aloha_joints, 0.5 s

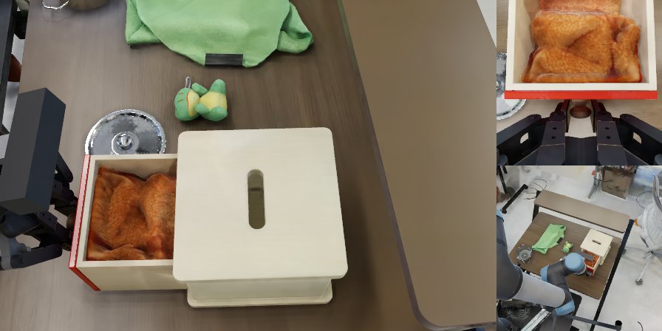R joints -227 -67 133 -169 -78 -42, 465 -221 53, 31 -2 -95, -5 -100 0, 22. Camera 628 -414 541, 3 45 -89, 100 -7 0
[-3.957, -1.167, 2.316, -2.950, -1.354, -0.741, 0.26]

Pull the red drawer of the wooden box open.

[-3.961, -1.169, 2.319, -2.949, -1.352, -0.745, 0.00]
